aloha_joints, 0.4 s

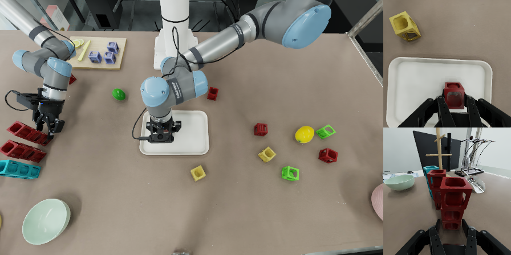R joints 28 -95 94 -58 55 101, 514 -581 26, 70 -42 -58, -51 -86 0, 62. L joints -32 -158 -52 -102 -112 -67, 530 -57 37, 0 0 -100, -1 -100 0, 45. Camera 804 10 700, -41 7 -91, 5 100 5
[-0.565, -2.754, -0.904, -1.785, -1.946, -1.161, 0.52, 0.490, -1.654, 1.639, -1.013, 0.955, 1.759, 0.70]

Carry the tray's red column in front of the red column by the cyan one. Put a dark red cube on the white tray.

[-0.561, -2.760, -0.873, -1.812, -1.946, -1.164, 0.12, 0.444, -1.703, 1.745, -1.099, 0.932, 1.807, 0.82]
